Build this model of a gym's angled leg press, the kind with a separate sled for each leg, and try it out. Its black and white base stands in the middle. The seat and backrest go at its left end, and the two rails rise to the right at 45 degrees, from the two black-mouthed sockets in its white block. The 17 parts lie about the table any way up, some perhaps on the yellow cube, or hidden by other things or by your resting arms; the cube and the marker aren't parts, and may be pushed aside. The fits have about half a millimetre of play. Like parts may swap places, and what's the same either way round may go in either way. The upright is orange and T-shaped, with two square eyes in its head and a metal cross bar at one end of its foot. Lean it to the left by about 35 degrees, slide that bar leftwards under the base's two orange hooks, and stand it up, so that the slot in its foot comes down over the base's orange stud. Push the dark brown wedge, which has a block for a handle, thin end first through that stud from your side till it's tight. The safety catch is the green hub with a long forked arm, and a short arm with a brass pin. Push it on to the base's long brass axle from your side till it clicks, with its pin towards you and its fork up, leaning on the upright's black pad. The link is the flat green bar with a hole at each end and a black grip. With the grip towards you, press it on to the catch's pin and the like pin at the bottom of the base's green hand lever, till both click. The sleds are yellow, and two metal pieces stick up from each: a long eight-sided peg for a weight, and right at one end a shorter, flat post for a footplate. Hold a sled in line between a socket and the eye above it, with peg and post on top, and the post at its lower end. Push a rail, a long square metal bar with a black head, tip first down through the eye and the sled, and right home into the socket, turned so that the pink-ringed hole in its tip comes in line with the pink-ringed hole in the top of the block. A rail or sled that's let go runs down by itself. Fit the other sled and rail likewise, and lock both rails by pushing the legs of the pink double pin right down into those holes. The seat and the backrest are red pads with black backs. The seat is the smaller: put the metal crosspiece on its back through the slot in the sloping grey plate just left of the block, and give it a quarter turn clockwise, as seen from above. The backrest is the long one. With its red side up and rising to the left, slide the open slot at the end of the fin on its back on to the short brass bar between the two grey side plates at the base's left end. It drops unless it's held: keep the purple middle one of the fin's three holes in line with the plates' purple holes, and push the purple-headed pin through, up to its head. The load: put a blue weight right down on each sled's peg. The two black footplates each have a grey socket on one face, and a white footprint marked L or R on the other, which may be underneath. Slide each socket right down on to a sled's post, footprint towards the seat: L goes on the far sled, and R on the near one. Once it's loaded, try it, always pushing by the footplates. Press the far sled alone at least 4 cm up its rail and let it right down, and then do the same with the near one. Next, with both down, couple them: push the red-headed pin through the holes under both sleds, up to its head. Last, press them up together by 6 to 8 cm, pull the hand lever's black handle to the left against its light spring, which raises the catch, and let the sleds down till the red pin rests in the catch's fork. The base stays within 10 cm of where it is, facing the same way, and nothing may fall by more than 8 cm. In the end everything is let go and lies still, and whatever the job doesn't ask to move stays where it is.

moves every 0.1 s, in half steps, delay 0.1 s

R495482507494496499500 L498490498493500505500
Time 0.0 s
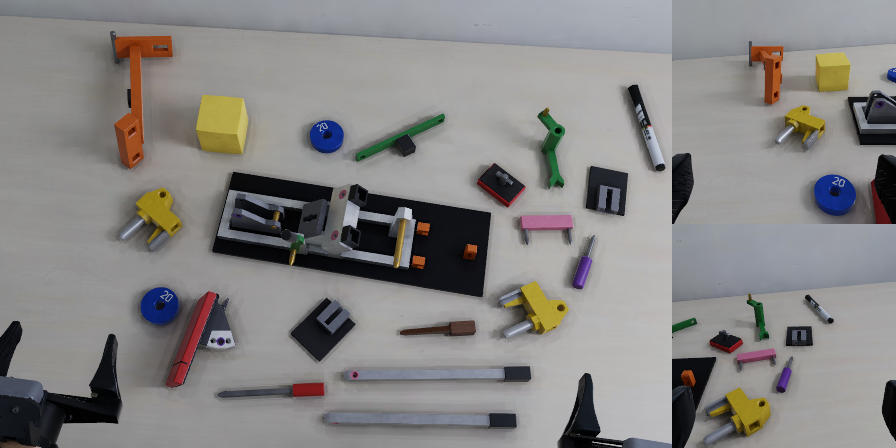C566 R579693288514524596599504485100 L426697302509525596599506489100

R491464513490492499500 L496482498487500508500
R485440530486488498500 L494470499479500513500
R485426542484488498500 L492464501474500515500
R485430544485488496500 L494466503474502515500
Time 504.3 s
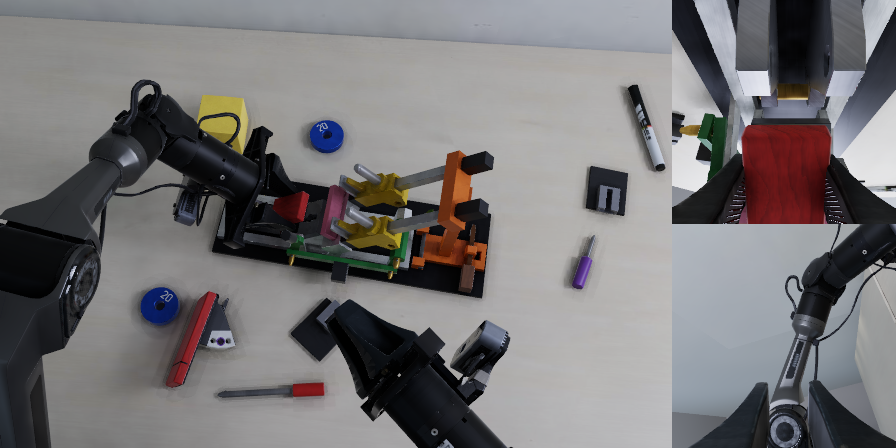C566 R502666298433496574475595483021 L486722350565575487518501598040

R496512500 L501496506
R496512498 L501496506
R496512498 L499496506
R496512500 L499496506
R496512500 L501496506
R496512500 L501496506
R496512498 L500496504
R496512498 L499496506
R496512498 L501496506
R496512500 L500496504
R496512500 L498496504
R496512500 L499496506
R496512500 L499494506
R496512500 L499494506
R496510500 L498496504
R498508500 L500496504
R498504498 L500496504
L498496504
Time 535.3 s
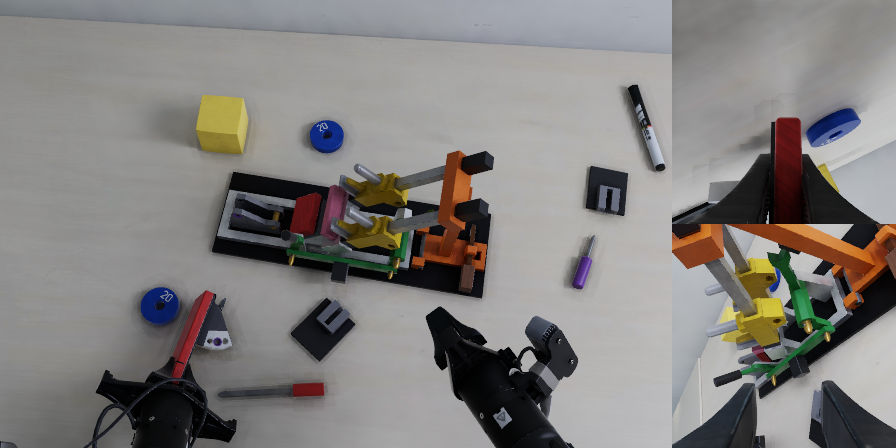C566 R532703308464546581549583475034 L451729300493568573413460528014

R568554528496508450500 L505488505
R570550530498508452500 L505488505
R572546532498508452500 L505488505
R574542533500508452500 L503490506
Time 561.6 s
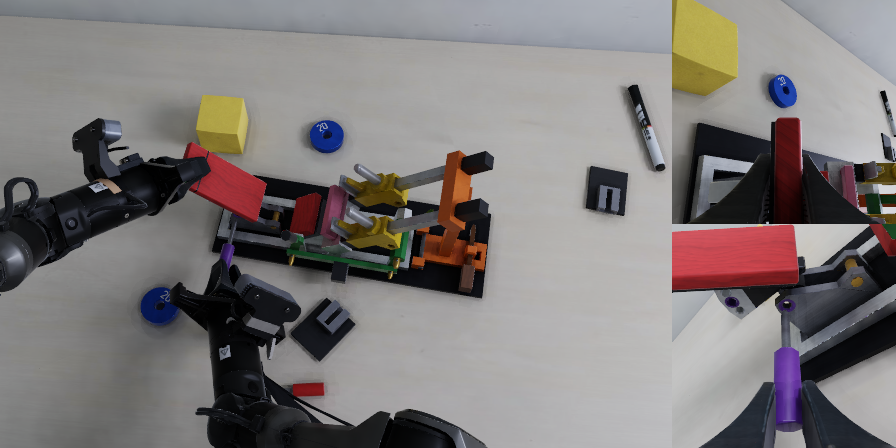C566 R465725332480535592569571487014 L457705358563548561567427487014

L502504500
L504504500
L504502500
hold
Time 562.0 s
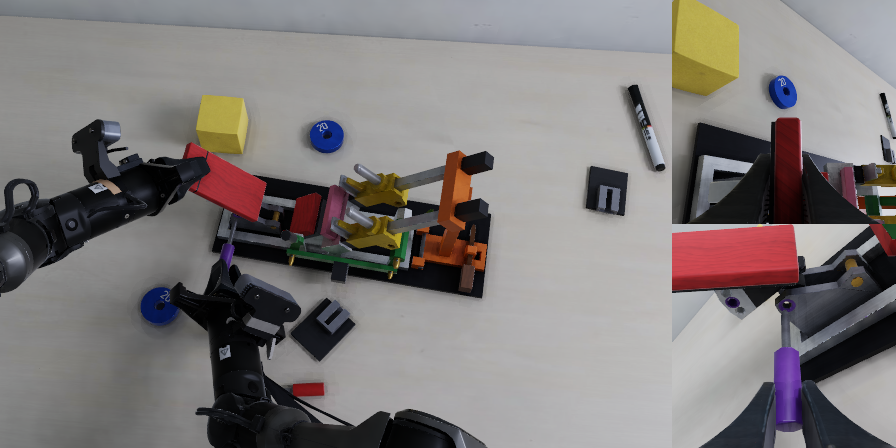C566 R465725332480535592569571487014 L457705358563548562567427488014

hold
L504504502
L506506501
L506506501
L506506501
L508504501498502500490
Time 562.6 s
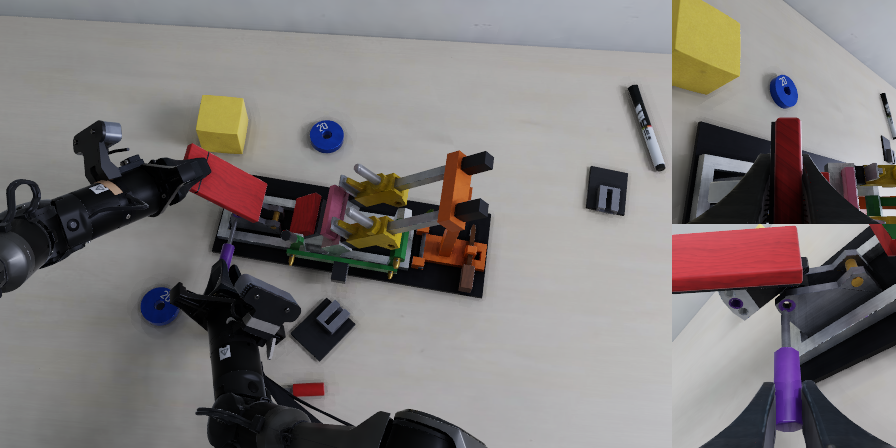C566 R465725332480535592569571487014 L458706358563548561567426489014

L508506499
L508504501
L508504501
L510506501
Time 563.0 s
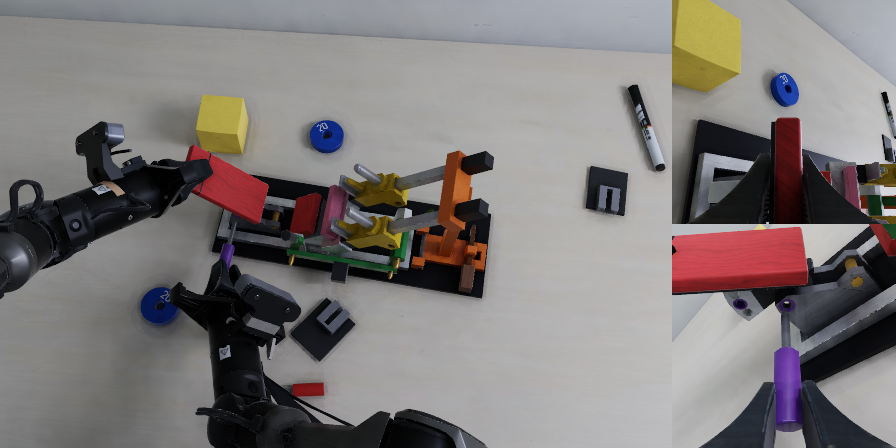C566 R465725332480535592569571487014 L458707358563548561567427489014

L512506501
L510504501
L506502499
hold
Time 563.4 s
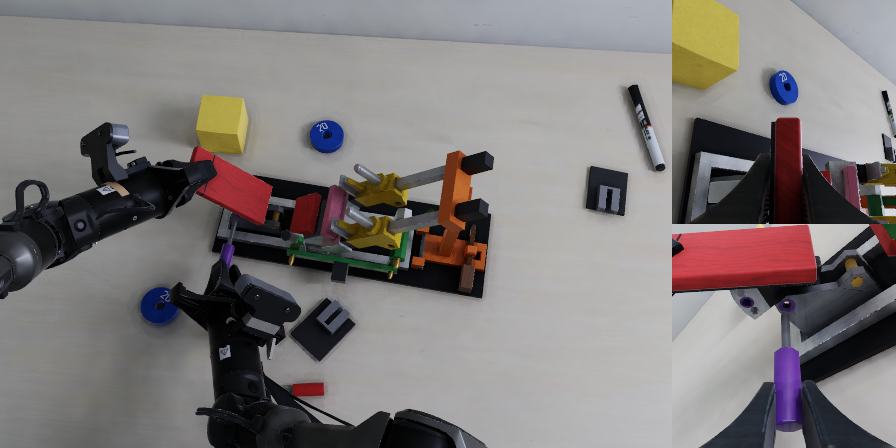C566 R465725332480535592569571487014 L459707358563548561567426489014

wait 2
L506502499
L506504499
L508506499
L508508499
L508508499
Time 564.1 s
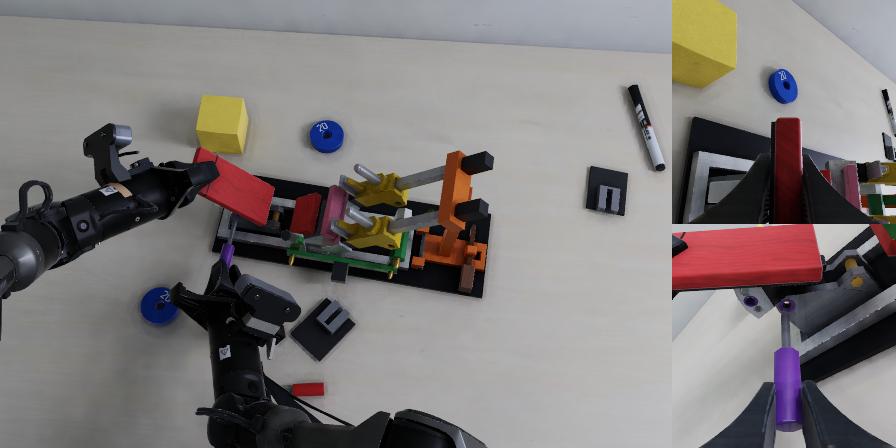C566 R465725332480535592569571487014 L460708358563548561567427489014

L508508499
L508508499
L508508499
L510508499
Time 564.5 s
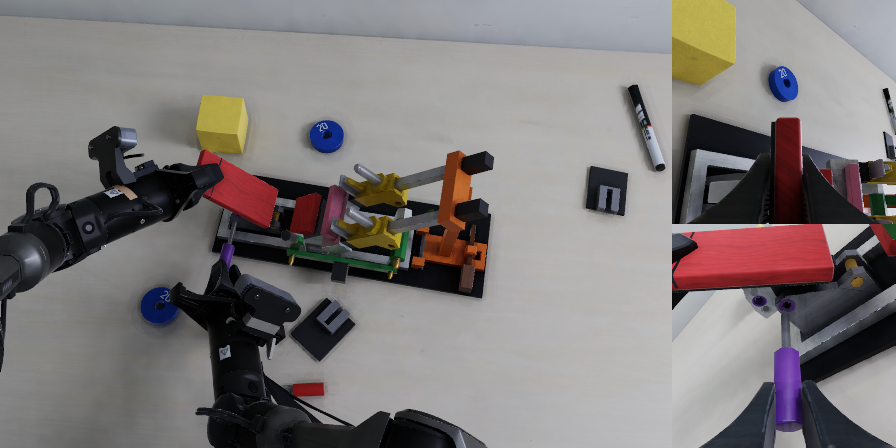C566 R465725332480535592569571487014 L461709358563548561567427489014

L512508499
L512510499
L514510498
L514510498
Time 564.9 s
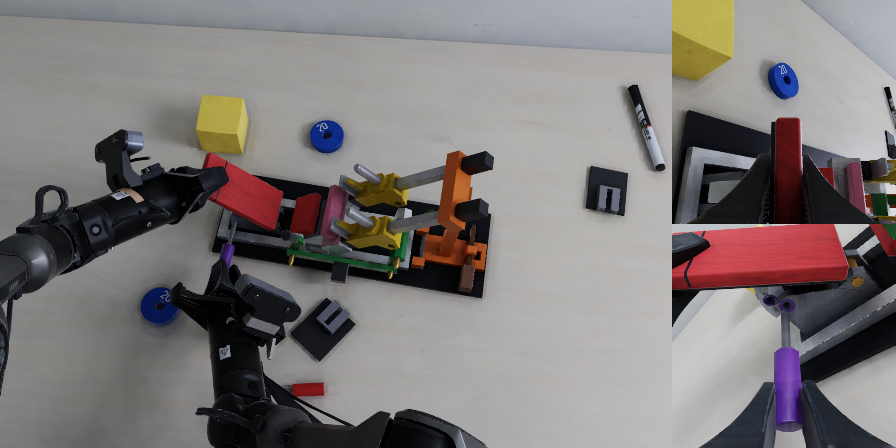C566 R465725332480535592569571487014 L463710357563548560567427489014

L514510498
L512510499
L512510499
L512510499
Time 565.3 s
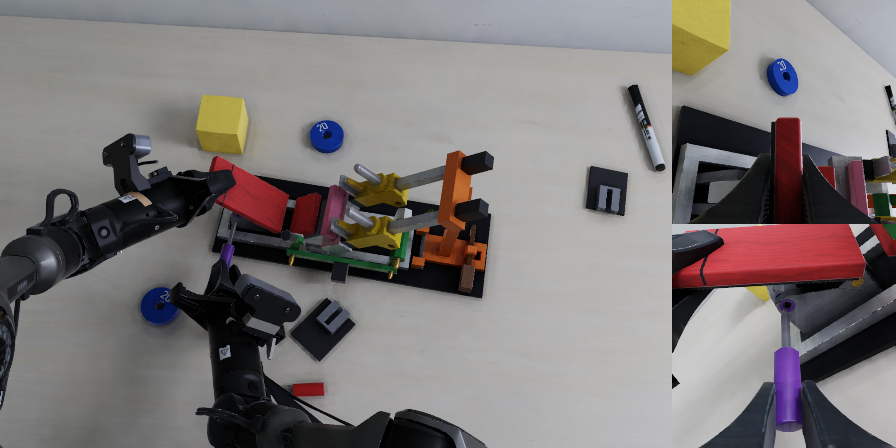C566 R465725332480535592569571487014 L465712357563548561567426489014

L512510499
L500500500
L500500500500500500490
hold
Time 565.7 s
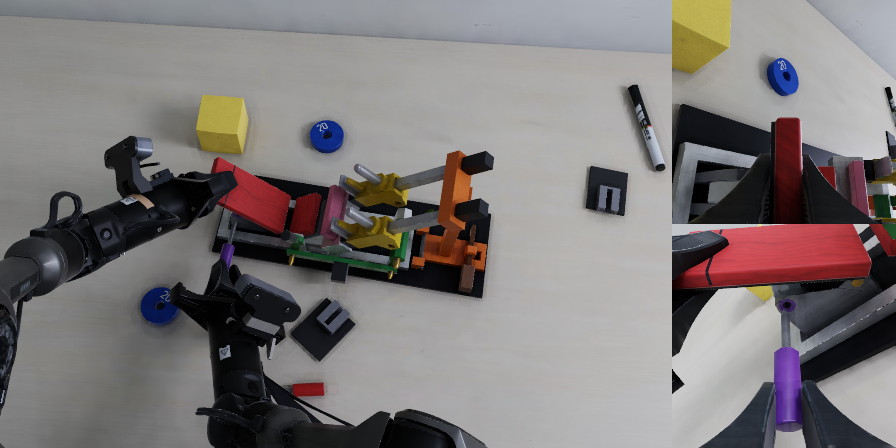C566 R465725332480535592569571487014 L465712357563548561567426489014

hold
R500500502
R500502504
R503502506
R503502510
R503502508
R500502504
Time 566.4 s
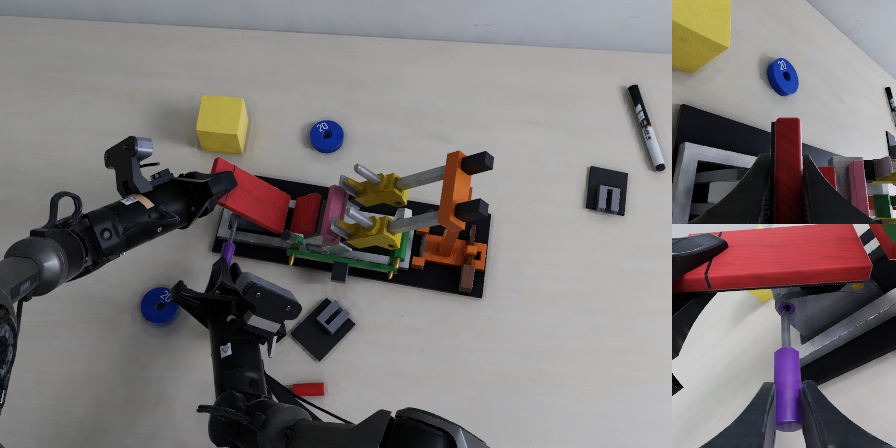C566 R465725333480535592569571488014 L465712357563548561567426489014

hold
hold
hold
hold
R500504500
R500504500
hold
R500504500
R500504500
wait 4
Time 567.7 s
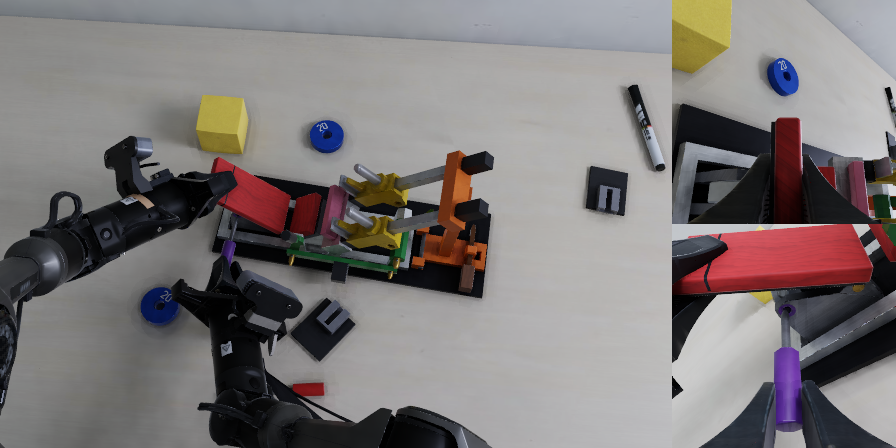C566 R466725333480535592569571488014 L465712357563548561566426490014

hold
R500504498
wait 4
R500500502
R500498504
R500498504
R501498506
R501500508
R501500510
R501498510
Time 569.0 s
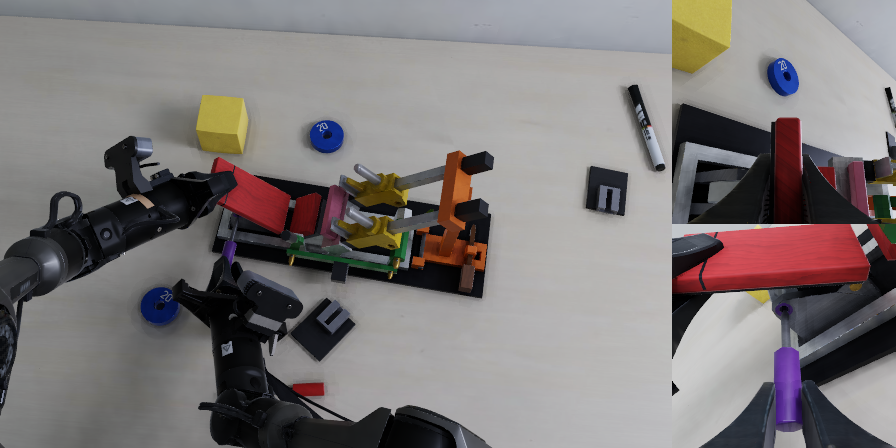C566 R466726333480535592569571487014 L465712357563548561566426490014

R499496510
R499496508
R499496506
R499496506
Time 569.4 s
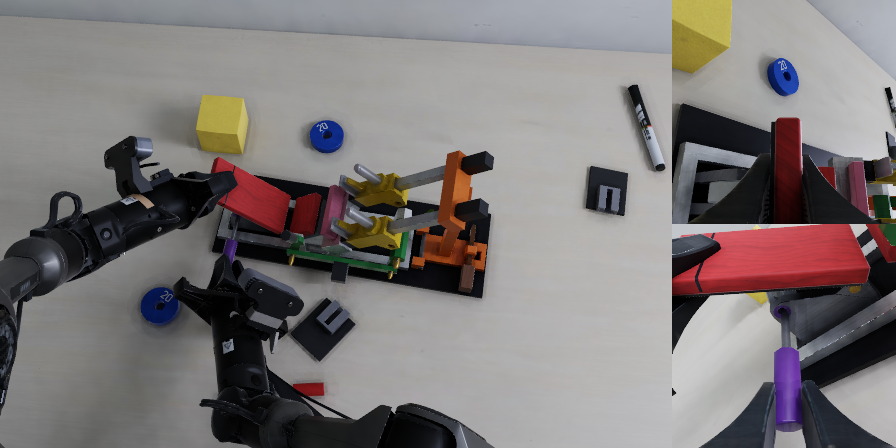C566 R466726334480535591569571487014 L465712357563548561566426490014

R499496506
R498496504
R498496504
R498496504
R498496504
R498496504
R500498504
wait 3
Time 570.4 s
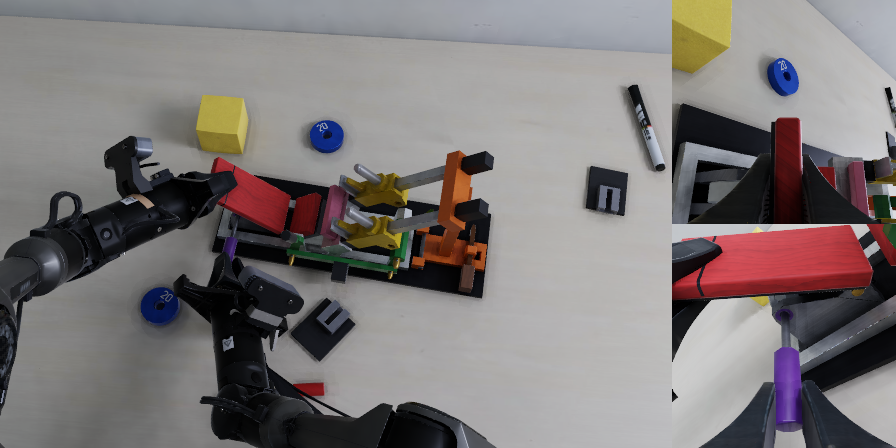C566 R466726335480535592569571487014 L465712357563548561566426490014

hold
R500500504
R501500506
R501498508
R501498510
R501500512
R501500512
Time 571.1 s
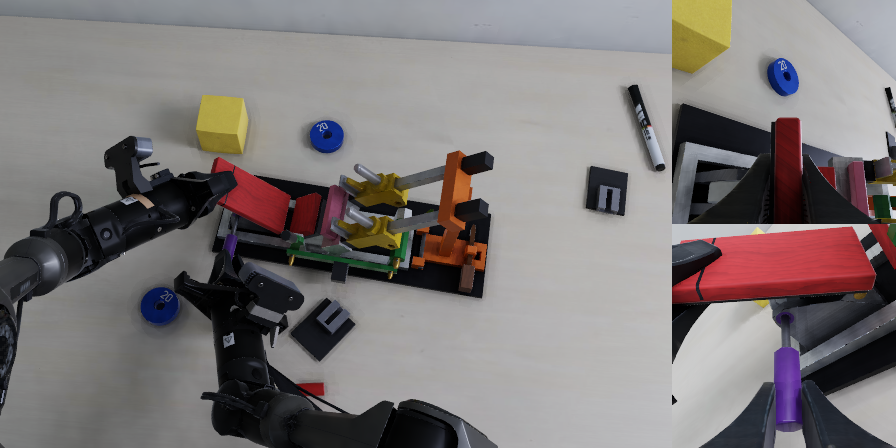C566 R466726336480535591569571487014 L465712357563548561566426490014

R503500512
R503500512
R504498514
R504498516
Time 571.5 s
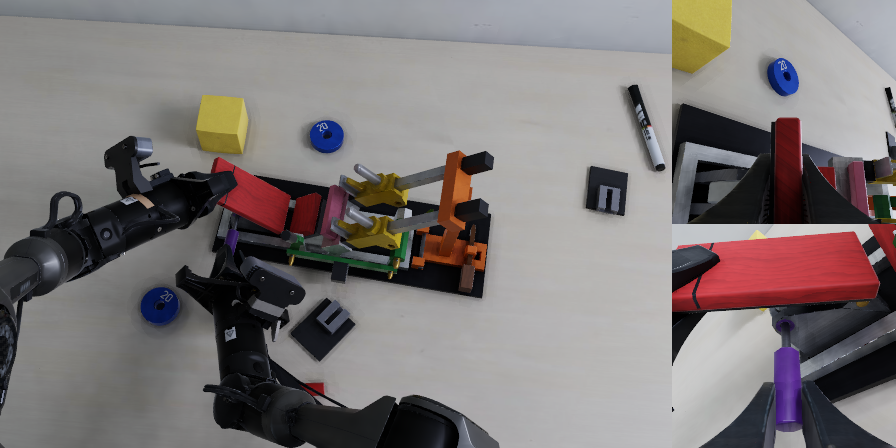C566 R466726338480535591569571487014 L465712357563548561566426490014

R504498518
R504498518
R504498518
R504498518
